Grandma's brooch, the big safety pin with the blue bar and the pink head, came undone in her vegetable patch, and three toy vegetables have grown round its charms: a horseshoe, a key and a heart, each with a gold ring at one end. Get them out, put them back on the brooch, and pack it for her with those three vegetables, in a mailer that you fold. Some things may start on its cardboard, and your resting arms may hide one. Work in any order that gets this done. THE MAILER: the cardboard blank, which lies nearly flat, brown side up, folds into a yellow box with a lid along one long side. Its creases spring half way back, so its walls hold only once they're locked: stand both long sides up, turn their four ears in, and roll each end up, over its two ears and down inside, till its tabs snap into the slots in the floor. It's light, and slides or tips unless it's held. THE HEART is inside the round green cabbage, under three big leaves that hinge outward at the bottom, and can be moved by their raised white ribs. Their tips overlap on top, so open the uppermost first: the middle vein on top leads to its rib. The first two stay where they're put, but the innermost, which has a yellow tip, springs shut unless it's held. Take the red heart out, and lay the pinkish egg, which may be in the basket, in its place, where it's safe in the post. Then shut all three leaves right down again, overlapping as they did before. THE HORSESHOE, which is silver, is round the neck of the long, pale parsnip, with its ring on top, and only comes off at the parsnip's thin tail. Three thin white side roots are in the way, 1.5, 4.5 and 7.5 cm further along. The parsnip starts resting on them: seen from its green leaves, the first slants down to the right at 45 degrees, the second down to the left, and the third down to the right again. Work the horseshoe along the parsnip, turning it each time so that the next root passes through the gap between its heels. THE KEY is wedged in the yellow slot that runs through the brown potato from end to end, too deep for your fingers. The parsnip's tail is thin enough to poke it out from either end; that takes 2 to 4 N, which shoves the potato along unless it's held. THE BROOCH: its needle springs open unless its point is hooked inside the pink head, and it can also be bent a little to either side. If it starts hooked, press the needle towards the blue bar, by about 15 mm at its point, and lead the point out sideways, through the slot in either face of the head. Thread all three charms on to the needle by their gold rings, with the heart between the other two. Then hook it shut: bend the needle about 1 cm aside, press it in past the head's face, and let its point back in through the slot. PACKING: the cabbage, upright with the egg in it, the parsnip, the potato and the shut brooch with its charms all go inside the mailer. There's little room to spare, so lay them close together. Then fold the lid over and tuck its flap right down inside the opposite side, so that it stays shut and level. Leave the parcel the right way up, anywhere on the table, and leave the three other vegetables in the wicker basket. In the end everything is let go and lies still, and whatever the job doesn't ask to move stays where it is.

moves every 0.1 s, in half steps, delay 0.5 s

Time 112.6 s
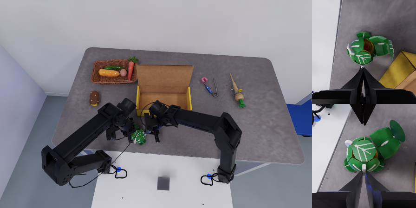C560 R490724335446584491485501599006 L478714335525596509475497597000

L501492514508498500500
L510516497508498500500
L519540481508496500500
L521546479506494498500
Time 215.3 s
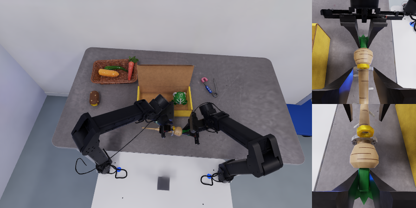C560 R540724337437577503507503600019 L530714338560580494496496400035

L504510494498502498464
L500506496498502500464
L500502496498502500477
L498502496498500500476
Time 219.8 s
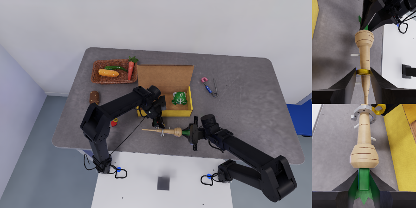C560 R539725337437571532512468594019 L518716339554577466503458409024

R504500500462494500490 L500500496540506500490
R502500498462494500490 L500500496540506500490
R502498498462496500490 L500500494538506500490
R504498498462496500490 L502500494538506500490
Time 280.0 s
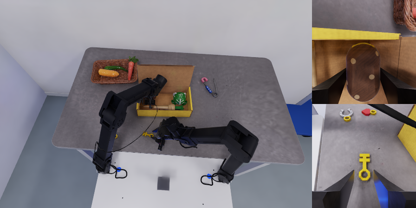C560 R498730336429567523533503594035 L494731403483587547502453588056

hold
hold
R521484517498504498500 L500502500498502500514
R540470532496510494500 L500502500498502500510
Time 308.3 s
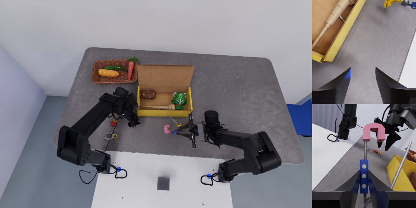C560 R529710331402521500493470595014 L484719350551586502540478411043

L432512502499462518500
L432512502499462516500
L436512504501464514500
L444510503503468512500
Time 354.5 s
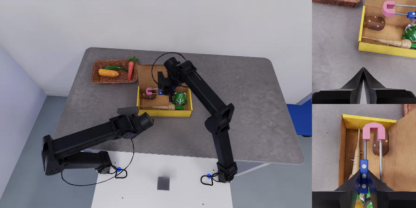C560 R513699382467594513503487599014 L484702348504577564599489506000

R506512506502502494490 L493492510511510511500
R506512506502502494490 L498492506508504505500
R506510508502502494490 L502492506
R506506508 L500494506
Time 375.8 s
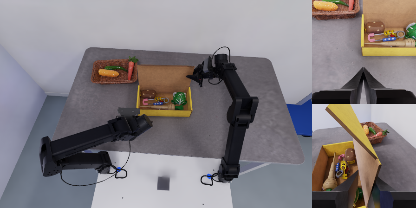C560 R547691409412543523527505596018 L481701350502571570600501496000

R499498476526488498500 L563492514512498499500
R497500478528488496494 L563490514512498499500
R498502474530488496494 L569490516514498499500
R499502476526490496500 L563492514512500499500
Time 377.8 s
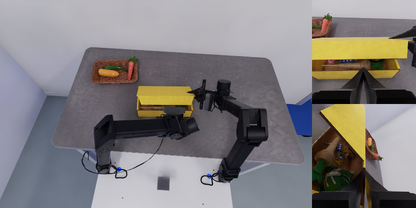C560 R547703385409522536504419558003 L529697361502551586600501497000

R496500498 L502548532
R496500498 L502544538
R496498498 L503534544
R496498498 L501524544
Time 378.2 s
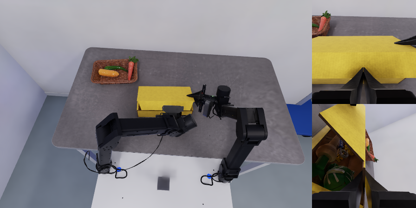C560 R547706383409516538504411546003 L528704367501550587600502498000

R496500496 L498514536
R496508492510498499498 L497510516
R497516490518498501498 L498512500
R497518490522498501498 L498512494
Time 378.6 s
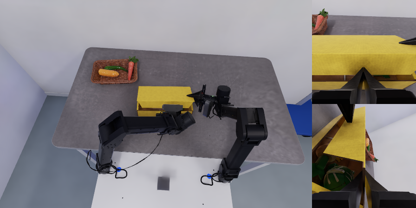C560 R547706383409517539503411546003 L529710373501549587600501498000

R496510492514498501498 L498504498504496498500
R496510492512498499498 L498502498506496498500
R496512492514498499498 L496504496506496498500
R498514492516498499498 L496504494
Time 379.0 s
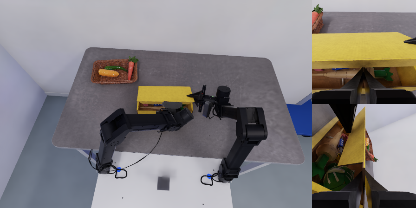C560 R547707383409515539504410543003 L529714376502552585600503495000

R497516490518498499498 L496506494
R498512492514498499498 L496502498
R496508494508498500498
R496504494 L496498504
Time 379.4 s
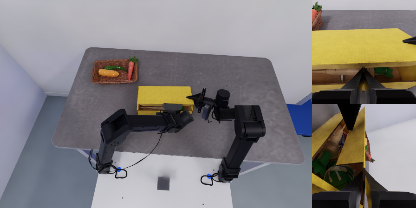C560 R547710382409511541504406534003 L529716375503552585600503495000

R496502494 L496498506
R498502494 L496496504
R498502494 L496496504
R496502494 L496496506
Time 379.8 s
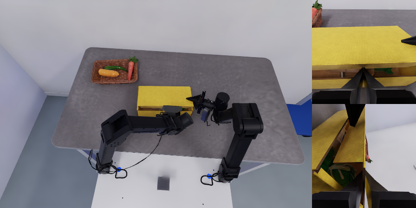C560 R547712381409508542504403526003 L529717373503552585600502495000

R496502494 L496496506
R498502494 L496496506
R498502494 L496496504
R496502494 L496496504
R496502494 L496496504
R498502494 L496496506
R498502494 L496496504
R496502494500498500514 L496496504
R496502494500498500514 L496496504
R498502494498498500510 L496498504
R500504498
hold
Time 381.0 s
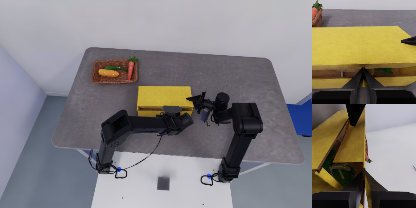C560 R547712381409508542504403525003 L529717373503552586600502495000

hold
hold
R525500488
R551498479
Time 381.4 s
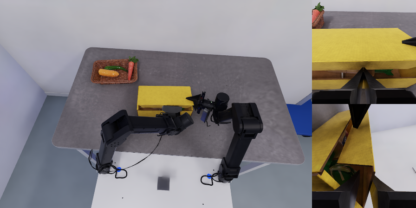C560 R547712381409507540503403524015 L529716373502550587600502497000

R568496472
R568496472
R541486485501498486494
R516478501502496472494
R502478506500496464494
R502490502498498460500
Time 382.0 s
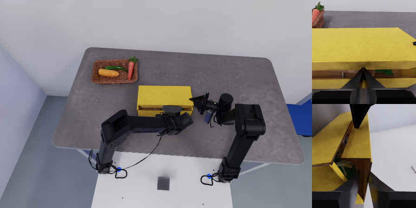C560 R553712378409507541503403525015 L528717374502550586600502497000

R502488502500498460493
R502484504502496460495
R472490502500498468500
R444498499499498476500
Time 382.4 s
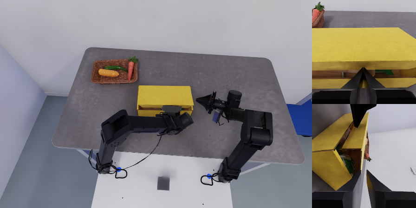C560 R560707377409515539493403522009 L528717374502550586600502497000

R452500503499500486500
R456514507500504494500
R448524507
R462538506
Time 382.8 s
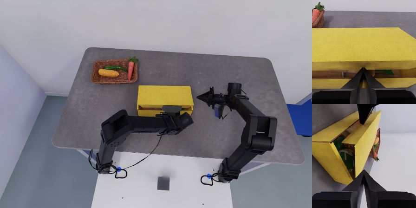C560 R560704378414536537470407521000 L528717374502550586600502497000

R491544509
R504530508 L500498470
R504514506 L500494440
R504506506 L499494444
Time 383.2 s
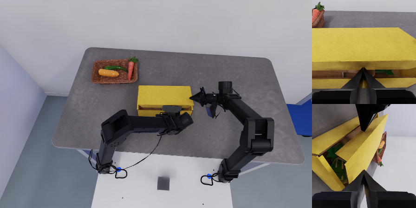C560 R549706377416543535463410521000 L528717374502550586600502497000

R504514506 L497486444496502502540
R504524502 L494474440496500502540
R504522502 L499476450498500500535
R504522502 L497468452498500500540
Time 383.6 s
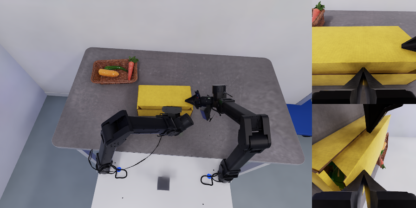C560 R546712377416542535463409520000 L528716371502550587600502497000

R504526502 L495458450496500502540
R504522502 L497462458498500500531
R504524502 L495484478498500502514
R504526502 L496502492
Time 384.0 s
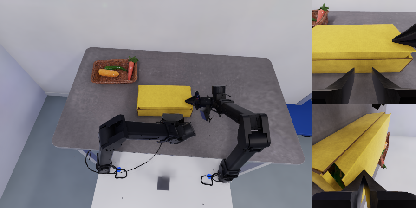C560 R546714377417542536463409520000 L528712360502550587600502497035

R504522502 L500502494
R504520500496504496500 L502502494
R506520500494506494500 L502502494
R506520500494506494500 L502502494
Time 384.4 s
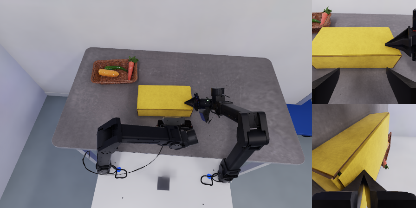C560 R546718377416542536463409520000 L528706353502550587600502497084

R520494499492506495500 L500502494
R532466498492506495500 L500502496
R540450500496504494500 L500502496
R542440499500500498540 L502502496
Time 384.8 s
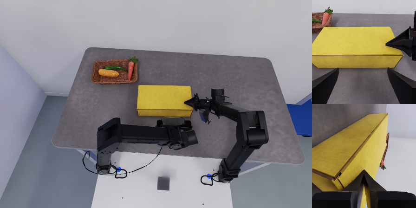C560 R545718378415539536465408516000 L528706353501550587600502498086

R548446495498498500540
R548450493498498502539
R530466492500498502519 L500502496
R524472493500498500526 L500502496
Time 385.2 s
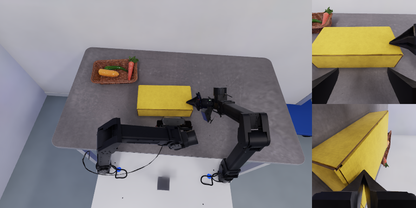C560 R549715378417543537463410521000 L528705353501550587600503497086

R524472495500498500521
R524470497502498502511
R518474495
R514478497
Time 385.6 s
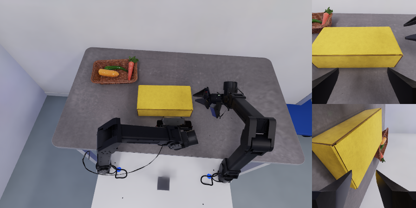C560 R558706378418543537462410522046 L528705353501550587600503497086

R512482497
R512486497
R512486497
R510486499
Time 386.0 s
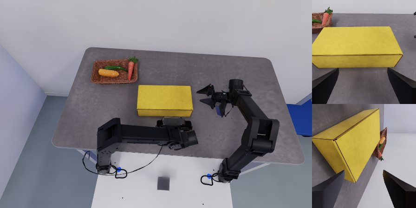C560 R563701378418543537462410521069 L528705353501550587600503497086

R508486500
R506490498
R502494498
R500496498
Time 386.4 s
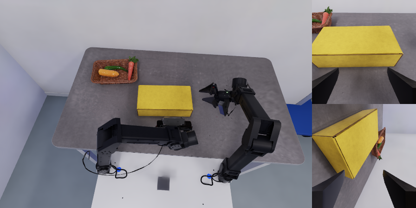C560 R565698378418543537462410520069 L528706352501551586600503497086

R500496500
R500496500
R500496500
R500494498
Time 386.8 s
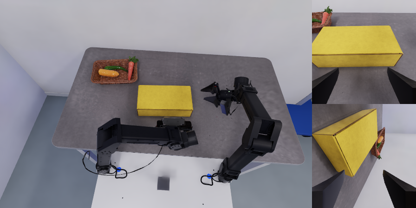C560 R567697378418543537462410521069 L528706352501551586600503497086

R500494498
R500496500
R500496500
R500496500
R500496500
R500496500
hold
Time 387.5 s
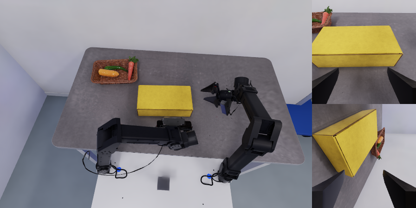C560 R567697378417543537462410521069 L528706352501551586600503497086

hold
hold
hold
hold
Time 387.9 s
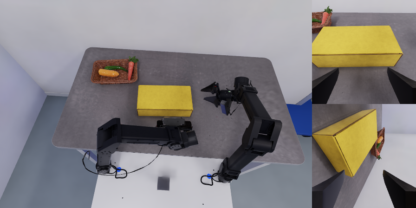C560 R567697378417543537462410520069 L528706352501551586600503497086

hold
hold
hold
hold
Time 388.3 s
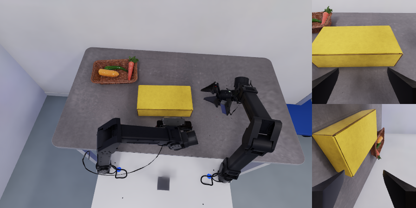C560 R567697378417542537463410520069 L528706352501551586600503497086

hold
hold
hold
hold
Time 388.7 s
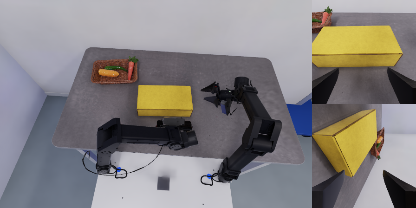C560 R567697378417542537463409520069 L528706352501551586600503497086

done
